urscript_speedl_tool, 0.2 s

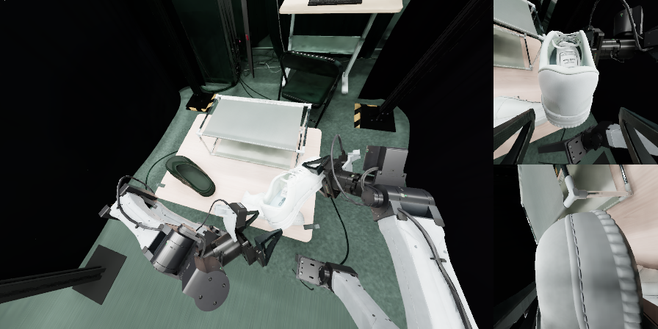R 147 469 195, -61 58 54, 37 81 -46, 66. L -7 428 39, 80 31 51, 58 -61 -54, 97. Camera 717, -11 89 45, 99 13 0

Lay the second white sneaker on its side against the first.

speedl(in_tool([-0.002, -0.001, -0.003, 0.00, 0.00, 0.00]), a=5) # right
rq_move(188) # right
speedl(in_tool([0.002, -0.002, -0.019, 0.00, 0.01, -0.01]), a=5) # left
rq_move(0) # left
